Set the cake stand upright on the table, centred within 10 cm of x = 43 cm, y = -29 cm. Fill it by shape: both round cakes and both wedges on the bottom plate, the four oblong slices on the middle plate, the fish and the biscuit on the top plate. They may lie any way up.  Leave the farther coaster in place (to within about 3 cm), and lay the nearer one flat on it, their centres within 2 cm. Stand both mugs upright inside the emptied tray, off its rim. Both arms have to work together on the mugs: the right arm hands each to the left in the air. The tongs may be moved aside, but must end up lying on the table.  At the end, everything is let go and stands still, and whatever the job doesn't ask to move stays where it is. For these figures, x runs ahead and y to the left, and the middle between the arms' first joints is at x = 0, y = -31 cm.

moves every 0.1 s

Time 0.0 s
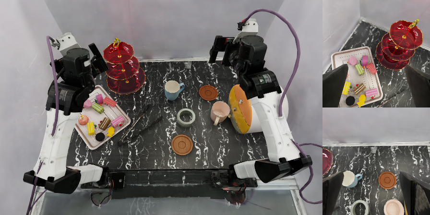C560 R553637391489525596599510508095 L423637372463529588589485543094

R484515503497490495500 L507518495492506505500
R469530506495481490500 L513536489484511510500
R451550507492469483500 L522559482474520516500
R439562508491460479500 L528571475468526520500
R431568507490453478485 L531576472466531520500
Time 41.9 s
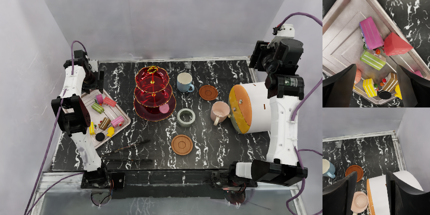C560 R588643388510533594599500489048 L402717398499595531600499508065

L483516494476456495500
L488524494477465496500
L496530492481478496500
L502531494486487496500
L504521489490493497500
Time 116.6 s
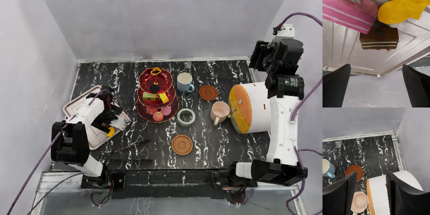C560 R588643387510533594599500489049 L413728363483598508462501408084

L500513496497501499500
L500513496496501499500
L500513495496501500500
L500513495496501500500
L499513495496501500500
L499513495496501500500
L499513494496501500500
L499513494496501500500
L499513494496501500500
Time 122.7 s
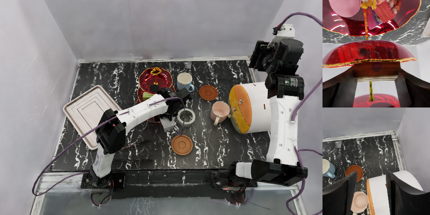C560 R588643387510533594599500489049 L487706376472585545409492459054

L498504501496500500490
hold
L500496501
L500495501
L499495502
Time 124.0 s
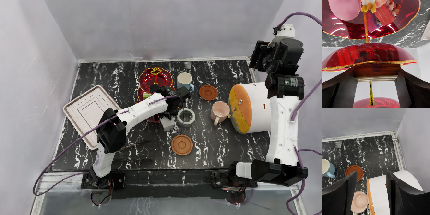C560 R588643387510533594599500489049 L487707377473587542409491459054

hold
hold
hold
L500501501500500500522
L500500501500500500522
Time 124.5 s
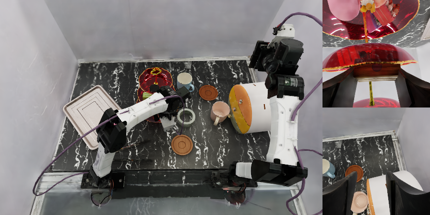C560 R588643387510533594599500489049 L487707377472587541409490459064

L500500500500500500521
hold
hold
hold
hold
L498490499510500504500
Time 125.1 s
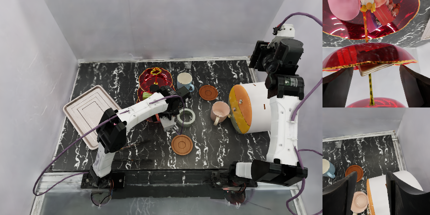C560 R588643387510533594599500489049 L487707377472587541409490459075

L496479498519500508500
L492474482518499508500
L490470466515497504500
L483471450511489489500
L472475440508480478500
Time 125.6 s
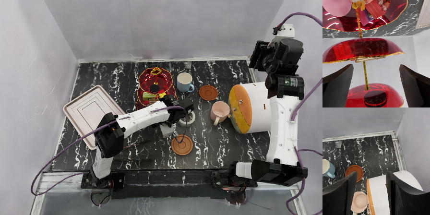C560 R588643387510533594599500489049 L485703367467579551410490457075

L460489449506469467494
L457500461505461459494
L454512474503455457492
L455518480502452457500
L459520483500451460493
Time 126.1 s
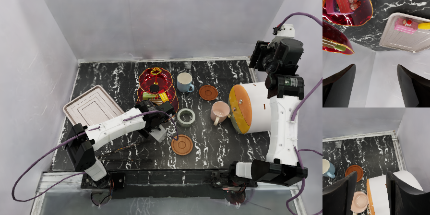C560 R588643387510533594599500489049 L464702354477587543440522423066

L462521483498451461500
L465521484496450463494
L466522484495449465500
L469522486494449468494
L471522488494449470500
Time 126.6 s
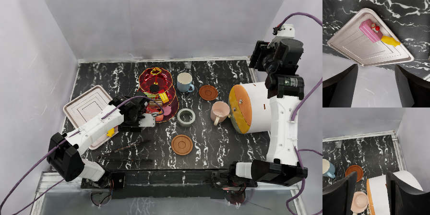C560 R588643387510533594599500489049 L446708350486595528499529404059

L475522492494450472494
L479521496495450475500
L484519502496449476495
L488518508496448477500
L488520512495447478495
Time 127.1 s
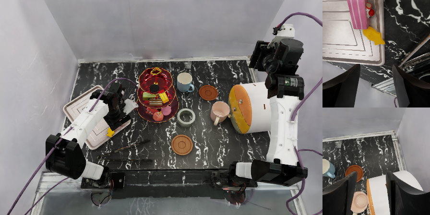C560 R588643387510533594599500489049 L430715347496599513568513427051

L489521515495446479500
L490520517497448482500
L490521519499450484500
L493527516499458487500
L495533512499466489500
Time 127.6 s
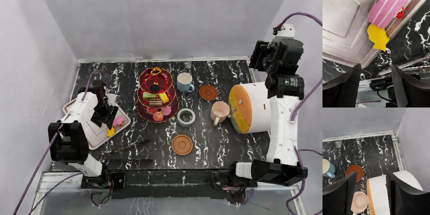C560 R588643387510533594599500489049 L422724349504600504598496479048

L501530508500479492500
L505526502500488495500
L508515504502494496500
L508509505503496497500
L507506505503497497500
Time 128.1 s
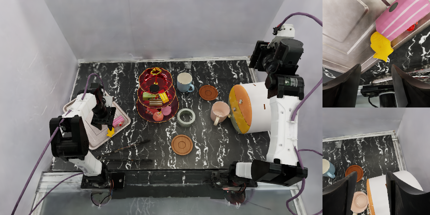C560 R588643387510533594599500489049 L421730349506600503599494491048

L507506503502498497500
L507506502502498497500
L507506502501498497500
L507505502501498497500
L507505501501498497500
L507505501502498497500
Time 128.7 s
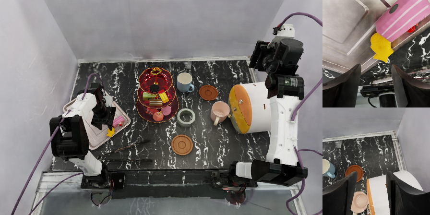C560 R588643387510533594599500489049 L421731350506600503599494491048

L507504502502498497500
L507504502502498497500
L507504502502498497500
L507504502502498497500
L507504502502498497500
L507504501502498497500
L505502501
L503500501
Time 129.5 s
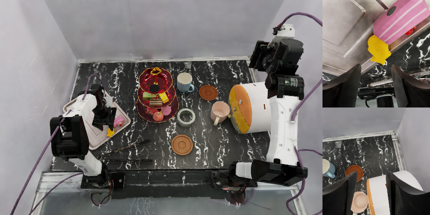C560 R588643387510533594599500489049 L422732350508600503599492493048

L502499502
L502499501
L502499501
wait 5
L501510508508501499500
L503522517515501499500
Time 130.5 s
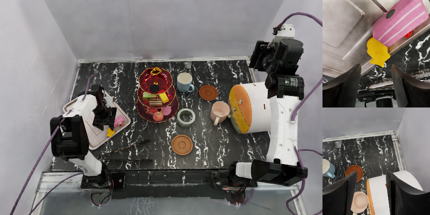C560 R588643387510533594599500489049 L422734350509599506599491494048

L503527514515501499500
L503524513514501500500
L502512511509501500500
L501505507505500500500
L500505507502500500460
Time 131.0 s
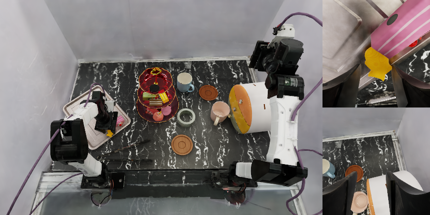C560 R588643387510533594599500489049 L423740349511599513599490493044

L500505507502500500460
L499505507502500501461
L498506507502500502463
L497506507502500502463
L497506507502500502463
L499486502500499501490
L501467498499498500490
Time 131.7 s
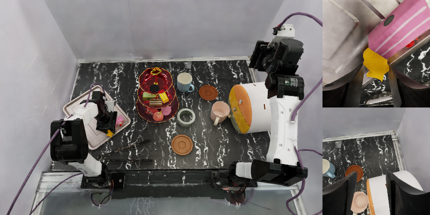C560 R588643387510533594599500489049 L424740349512598513599489493038

L510445503499490496490
L518427509499482492490
L528421517498473487490
L535424517494467484490
L539427518491463481490
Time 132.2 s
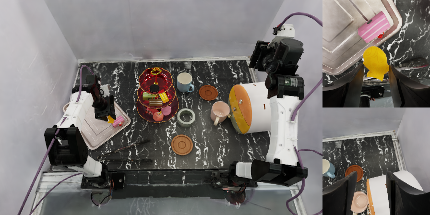C560 R588643387510533594599500489049 L431714358518596522596478516038

L541428520489462480490
L542431523487461478490
L542431524487460478490
L544434525486460478490
L544437526485460479490
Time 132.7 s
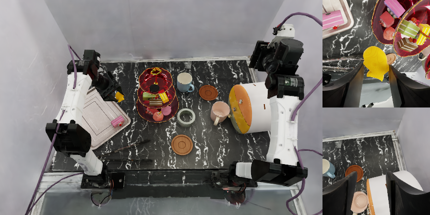C560 R588643387510533594599500489049 L446686372530591529572458555038

L544449526485464481490
L541460525485467483490
L535477520486473486490
L531486517487478488490
L526494514489481491490
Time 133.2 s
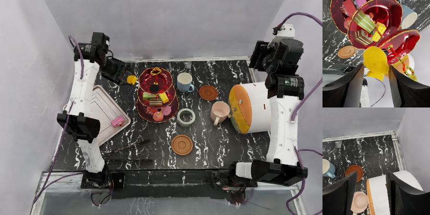C560 R588643387510533594599500489049 L461672383537587532542454578038

L525496515491484492490
L527498518493485492490
L529499523495485491490
L532507523494484491490
L535514524494484491490
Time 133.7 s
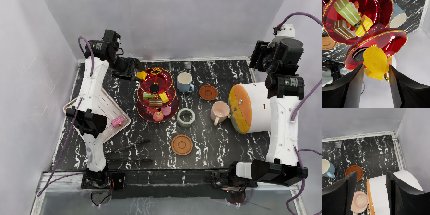C560 R588643387510533594599500489049 L472672389540587530523458588038

L528514519497488493490
L519514514500492495490
L506515511500494498490
L499512507501496499490
L497499506504497499490
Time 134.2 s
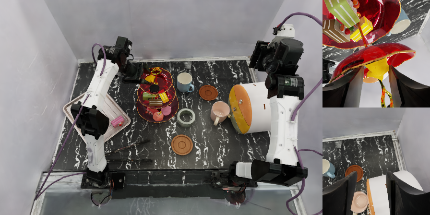C560 R588643387510533594599500489049 L479682391541588526515466593038

L496494504505498499490
L496494504504499500490
L496494504504499500490
L496494504504499500490
L496494504504499500490
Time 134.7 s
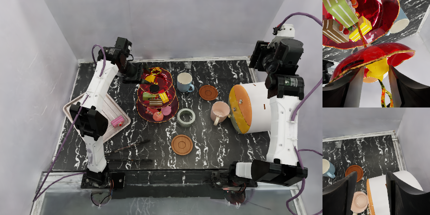C560 R588643387510533594599500489049 L479682391541587527514465592038

L496494504503499501490
L495494504503499501490
L495494503503499501490
L495493503503499501490
L495493503503499501490
L495494504503499501490
L495494504503499501490
L495494503503499501490
L495494503503499501490
L495494504503499501490
L495494504503499501490
L495494503503499501490
L495494503503499501490
L495494503503499501490
L495494503503499501490
L495494504503499501490
L495494503503499501490
L495494503503499501490
L496494503503499501490
L496494503503499501517
L496494503503499501517
L496494503503499501516
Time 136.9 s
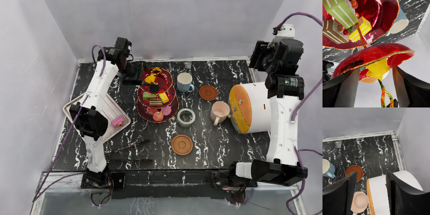C560 R588643387510533594599500489049 L479682392541587527514464592052

L496494503503499500500
L496494502
L497494502
L498494501
L494485494498501500500
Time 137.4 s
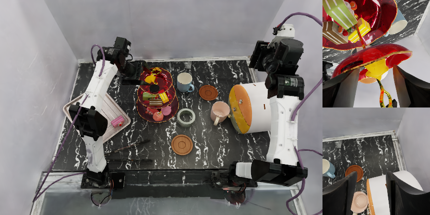C560 R588643387510533594599500489049 L478682392541587528514464592053

L488475488495501499500
L477468480494502497500
L470478472490503495500
L459508462486509497500
L453521457487513498500
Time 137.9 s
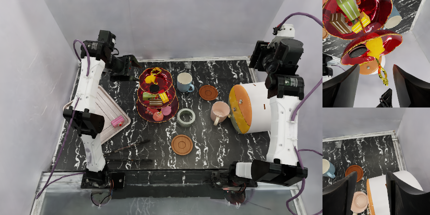C560 R588643387510533594599500489049 L466672388543586527510466593053

L449539453490522503512
L448549453493528506512
L453565459493535510516
L455579465491539512508
L457585469491541513512
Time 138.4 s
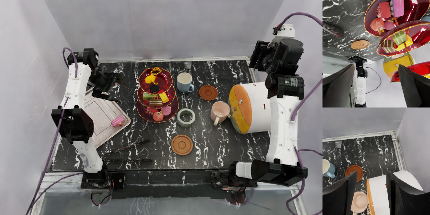C560 R588643387510533594599500489049 L446692373539592504538480590073

L457590473490541514507
L460591476489539512507
L463587478489538511500
L473576482491531508500
L481566485493525505500
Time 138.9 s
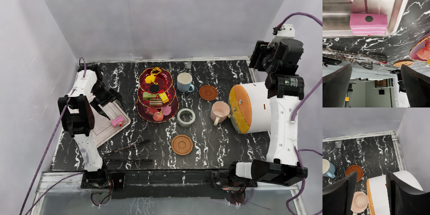C560 R588643387510533594599500489049 L434719366524595482570496571080

L492547488495516502500
L500532489496510499500
L503519491496506499500
L504513491495505499500
L504509491495504499500
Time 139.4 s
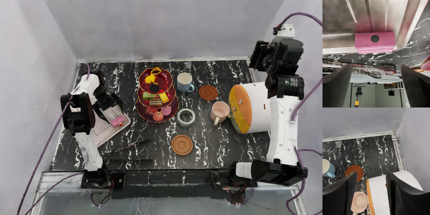C560 R588643387510533594599500489049 L431729365521596479577497564080

L503508490494503499500
L503508490494503499500
L503508489494503499500
L504508489494503499500
L503508489494503499500
L503508489494503499500
L503508488493503499500
L504508488493503499500
L503508488493503499500
L503508488493503499500
L503508488493503499500
L504508488493503499500
L504507488493503499500
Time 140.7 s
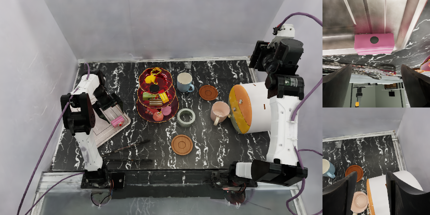C560 R588643387510533594599500489049 L431729365521596480577497564080

L503507488493503499500
L503506489494503499500
L503506489494503499500
L503506489494502499500
L503506489494502499500
L503506489494502499500
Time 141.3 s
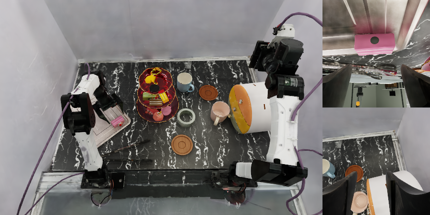C560 R588643387510533594599500489049 L431730365521596479577497563080

L503506490494502499500
L502506490494502499500
L502506490494502499500
L504517489494503499500
L505529489494504499500
L506539486493505499500
L507543486493506499500
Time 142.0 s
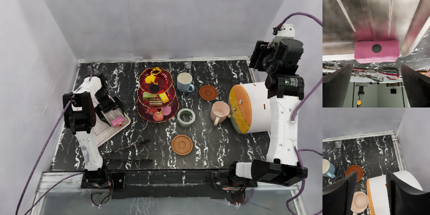C560 R588643387510533594599500489049 L432736363521595475578499562080

L506536488494505499500
L505528490495504499500
L502515493496502500500
L500506493496501500500
L500503492496501500460
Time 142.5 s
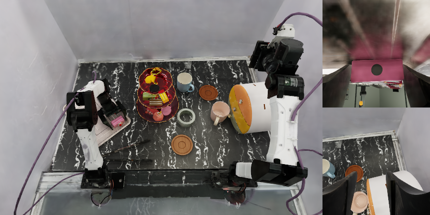C560 R588643387510533594599500489049 L433743361521594473580500561075

L500503492496501499460
L501503492496501499460
L502503492496501499460
L502503491496502500460
L502503491496502500460
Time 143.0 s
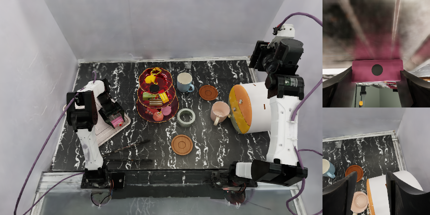C560 R588643387510533594599500489049 L433743361521594473580500561057

L506481491495500498490
L509459490494498497490
L518434500494487492490
L525414512495475488490
L534405526496464485490
L538406531494457483490
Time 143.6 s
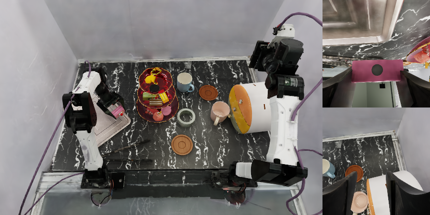C560 R588643387510533594599500489049 L438722370532593481567492574057

L544415535490455482490
L550423536487455481490
L556435538485459480490
L560448539483464479490
L563472535484474480490
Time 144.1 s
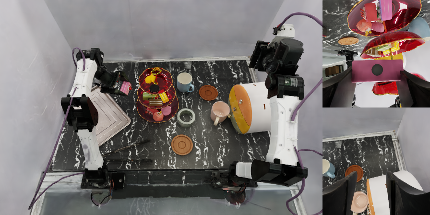C560 R588643387510533594599500489049 L454696388553585502525483595057

L561488532486482481490
L552502524489488483490
L544508522493492484490
L538509517497495485490
L536510513498497486490
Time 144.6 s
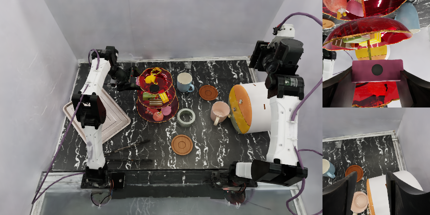C560 R588643387510533594599500489049 L471697395565576501512488599057

L533513510499498490490
L530511508500498493490
L521513504501498501490
L513514501501497508490
L505514500500497510490
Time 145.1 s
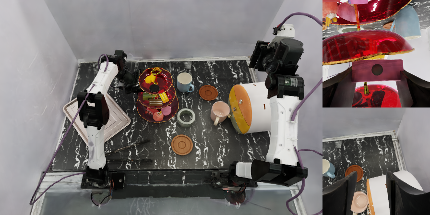C560 R588643387510533594599500489049 L478704397564577502510489599057

L502513500500497510490
L500507500500498506490
L501503499500499503490
L502500498
L503498498
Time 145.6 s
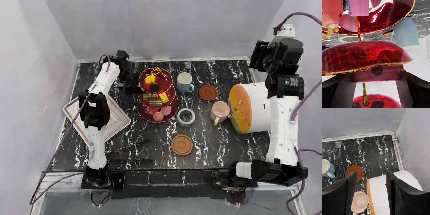C560 R588643387510533594599500489049 L477707397558581503510489599057

L503498498
L503498497
L504497497
L504497497
L504497497
L504497497
L504497497
L504497497
L504497497
L503497497
L503497498
L502496499
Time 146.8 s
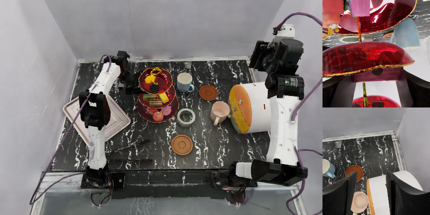C560 R588643387510533594599500489049 L478708397558581502509490599057

L501496499
L501496499
L501496499
L501496499
L501496499
L501496499
L501496499
L501496499
L501496500
L500497500
L500498500
L500498500
R498513496500504500500 L500498500500500500519
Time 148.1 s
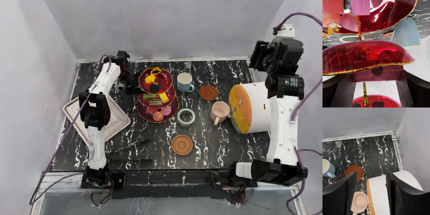C560 R588643388511533594599500489049 L478707397558581503509490599058

R496527492499509500500 L500498500500500500519
R488546478498513500500 L500498500500500500518
R481551467499516500500 L500498500
R477551458502517500505 L500498500
R478548456504519500505 L500498500
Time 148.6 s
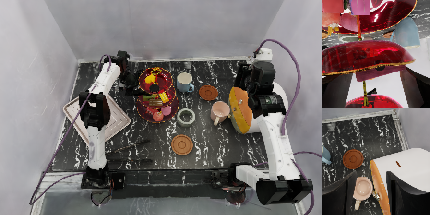C560 R578665377518540590598496482051 L478707397558581503509490599075

R480551457504519501500 L499489497497501491500
R481555459503519501500 L498479495495502482500
R484561460502518501500 L484474489494505484500
R486564459502518501500 L469473486495507491500
R487567461502517501500 L448475481503511504500
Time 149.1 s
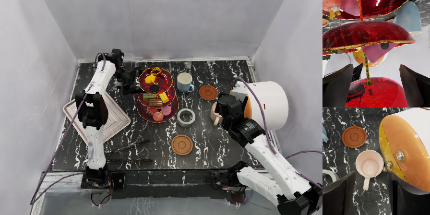C560 R565689360526542587596495474053 L474698395567575501511489599075

R487569463502516501500 L436483474508515513500
R488569468501514502500 L434496464517523521493
R488567472502512502500 L435497458527529525493
R492557482503511503500 L450487452535535526490
R494550491504509504500 L464482450538538526495
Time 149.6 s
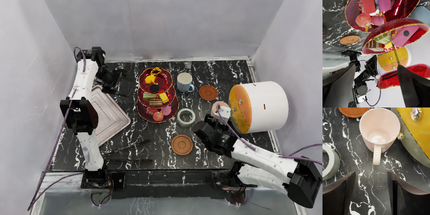C560 R555714349529545584595497469053 L455693384552585504534475591068

R504532499504508502500 L476482456538540527493
R509516505505506502500 L481488463536540529500
R509504505504504500500 L486492467533540532493
R509500503503504498500 L488494469532538535495
R508500500501502496500 L487493471531535537493
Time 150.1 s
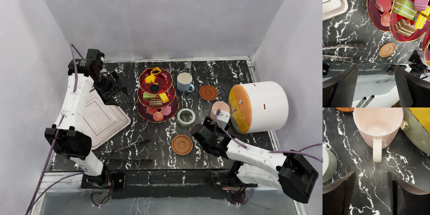C560 R555722350532545583593503463053 L451682363531592525577460549057

R508500498501501495500 L487491473531533539500
R508501498500501495500 L489492478530530539500
R509501498500501495500 L492495483528527538500
R509501497500501494500 L496506492523521532500
R509501497500501494500 L499515499519516526500
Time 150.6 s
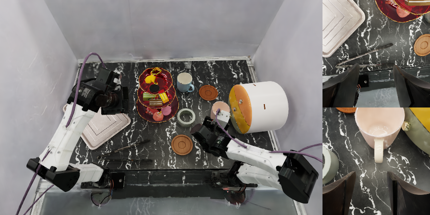C560 R555722350531545584593504463053 L452678345512587549599488498054

R509502497500501494500 L498522507511509517500
R510502497500502494500 L498524511506504510500
R510502497500501494500 L498516516504500506500
R510502496499501494500 L499510516504500504500
R510502496499501494500 L500504516505500504500
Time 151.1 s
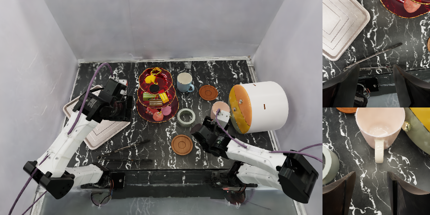C560 R555722350531545584593504463053 L452684342508586551600496491054

R511502496499502494500 L500503516504500503500
R511502496499502494500 L499504514504500504500
R511502496499502494500 L499504514503499504500
R510502496499501494500 L500504514503500504500
R510502496499501494500 L499504514503500504500
